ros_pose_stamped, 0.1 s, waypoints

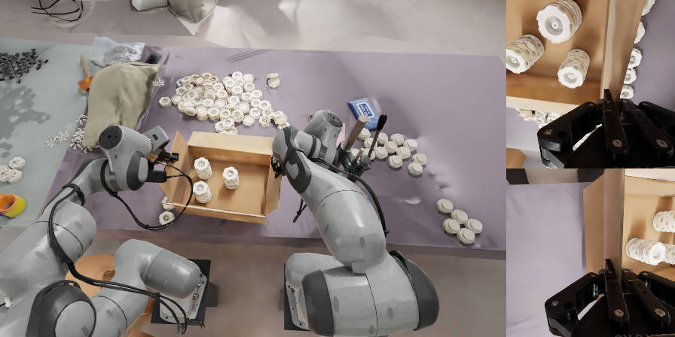R 360 -107 253, -8 38 -92, 11 92 37, 4. L 400 301 267, 32 -16 -93, 8 99 -14, 4. Camera -89 -35 1171, 46 2 -89, 4 -100 0
right_pose: {position: {x: 0.3595, y: -0.1069, z: 0.2532}, orientation: {x: -0.047, y: -0.979, z: -0.190, w: 0.050}}
right_gripper: {position: 0.0041}
left_pose: {position: {x: 0.3996, y: 0.3015, z: 0.2667}, orientation: {x: 0.027, y: 0.983, z: -0.076, w: 0.165}}
left_gripper: {position: 0.0040}

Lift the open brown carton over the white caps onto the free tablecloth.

right_pose: {position: {x: 0.3604, y: -0.1324, z: 0.2186}, orientation: {x: -0.055, y: -0.979, z: -0.192, w: 0.045}}
right_gripper: {position: 0.0002}
left_pose: {position: {x: 0.4023, y: 0.2741, z: 0.2347}, orientation: {x: 0.035, y: 0.981, z: -0.077, w: 0.172}}
left_gripper: {position: 0.0001}
